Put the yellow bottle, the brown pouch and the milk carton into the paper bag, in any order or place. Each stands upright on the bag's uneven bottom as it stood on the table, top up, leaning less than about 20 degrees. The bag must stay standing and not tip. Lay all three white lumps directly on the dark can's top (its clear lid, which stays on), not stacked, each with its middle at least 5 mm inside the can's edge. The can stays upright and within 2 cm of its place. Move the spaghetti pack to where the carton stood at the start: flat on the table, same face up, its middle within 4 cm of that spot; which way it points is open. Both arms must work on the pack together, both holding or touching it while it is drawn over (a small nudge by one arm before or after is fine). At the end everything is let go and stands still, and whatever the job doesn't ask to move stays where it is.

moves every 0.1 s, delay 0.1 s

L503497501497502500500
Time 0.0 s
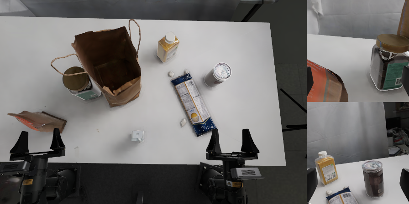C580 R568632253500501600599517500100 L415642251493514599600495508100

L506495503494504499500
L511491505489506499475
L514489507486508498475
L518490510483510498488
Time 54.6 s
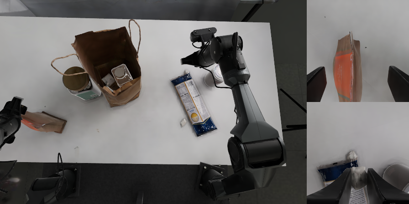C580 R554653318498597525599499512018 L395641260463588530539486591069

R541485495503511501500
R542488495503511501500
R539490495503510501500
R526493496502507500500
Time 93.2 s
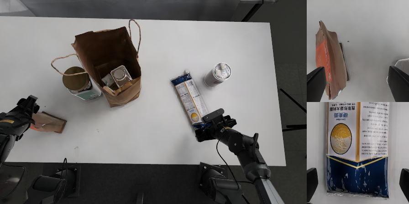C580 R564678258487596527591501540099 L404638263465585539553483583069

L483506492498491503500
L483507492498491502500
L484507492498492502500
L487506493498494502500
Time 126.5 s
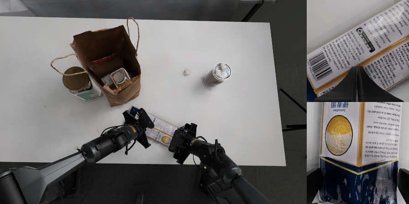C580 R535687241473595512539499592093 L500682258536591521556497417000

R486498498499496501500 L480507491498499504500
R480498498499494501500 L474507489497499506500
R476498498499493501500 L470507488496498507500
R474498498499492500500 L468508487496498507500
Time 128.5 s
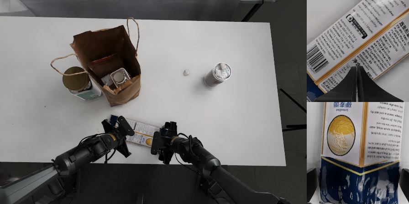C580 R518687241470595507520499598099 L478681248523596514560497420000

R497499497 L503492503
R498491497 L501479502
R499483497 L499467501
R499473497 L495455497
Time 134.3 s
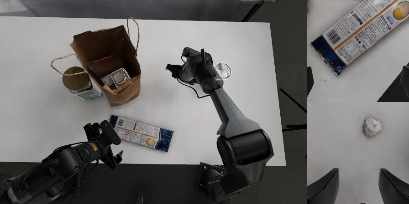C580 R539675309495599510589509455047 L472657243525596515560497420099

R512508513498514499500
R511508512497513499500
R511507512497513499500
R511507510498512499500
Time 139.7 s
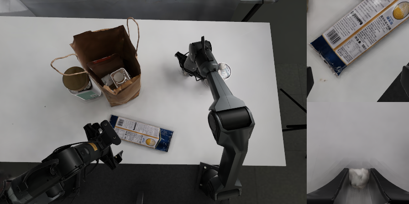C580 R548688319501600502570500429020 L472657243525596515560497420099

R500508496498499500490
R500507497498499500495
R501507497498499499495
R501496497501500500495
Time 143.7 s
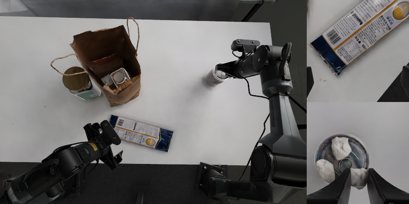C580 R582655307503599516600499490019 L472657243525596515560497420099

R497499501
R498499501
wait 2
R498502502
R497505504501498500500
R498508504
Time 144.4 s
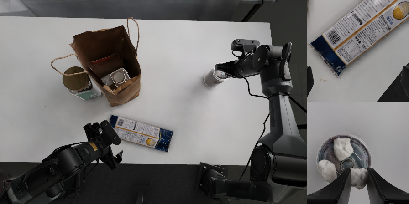C580 R581655307502599516600500491019 L472657243525596515560497420099

R498509503
R498507502
R498505502
R497503502501499501514
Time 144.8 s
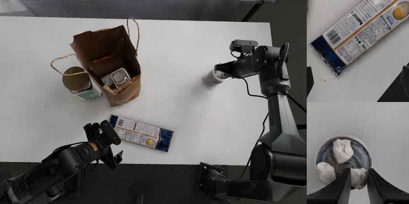C580 R581656307502599516600500491019 L472657243525596515560497420099

R497503502501499501509
R498503502
R499503501
R499503501
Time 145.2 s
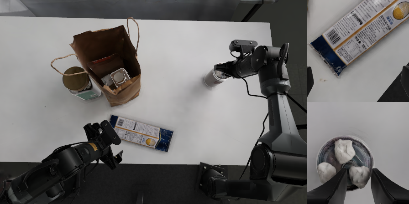C580 R581657307501599516600500492028 L472657243525596515560497420099

R499503501
R499502501
R499494501503500499500
R498486501504500499500
R498477499507500499500
R498469496510500498500
R498466487513500498540
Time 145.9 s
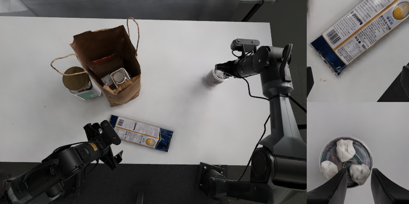C580 R581651307501598521600500492028 L472657243525596515560497420099

R497467479515500498540
R497475477513500498540
R497482480510500499536
R498489484508500499523
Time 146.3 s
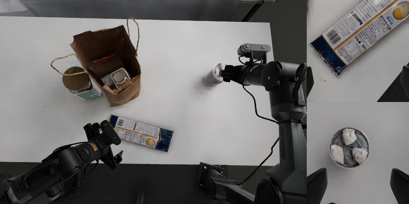C580 R580642299503594534600500492091 L472657243525596515560497420099

R499492487506500499508
R499494492505500499500
R500496494504500499500
R500497494504500499500
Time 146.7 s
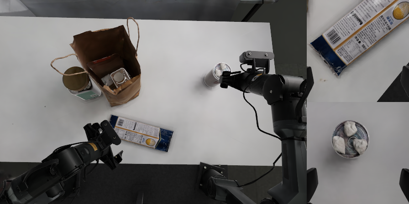C580 R580640296503593537600500492099 L472657243525596515560497420099

R500497493504500499500
R500497493504500499500
R500496493504500500500
R500497495503500500500
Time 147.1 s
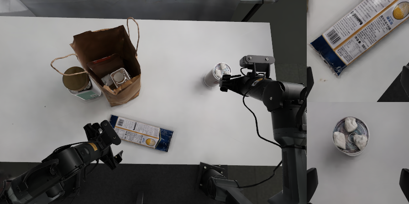C580 R579640292504592539600499492099 L472657243525596515560497420099

R500498498
hold
hold
hold
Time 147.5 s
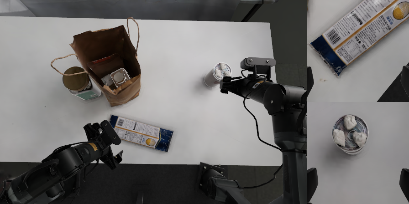C580 R579640292504592540600500492099 L472657243525596515560497420099

hold
hold
hold
hold
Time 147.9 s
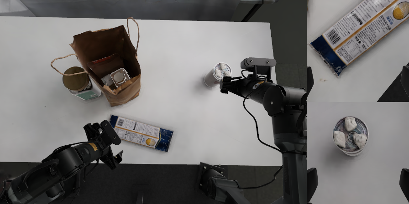C580 R579639292504591541600500492099 L472657243525596515560497420099

hold
hold
hold
hold
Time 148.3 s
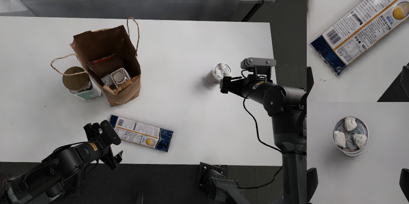C580 R579639292504591541600500492099 L472657243525596515560497420099

hold
hold
hold
hold
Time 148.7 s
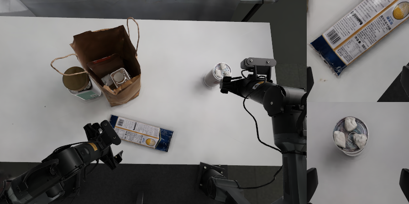C580 R579639292504591541600500492099 L472657243525596515560497420099

hold
hold
hold
hold
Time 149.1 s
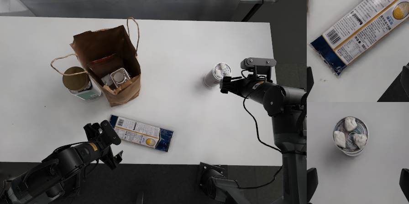C580 R579639292504591541600500492099 L472657243525596515560497420099

done
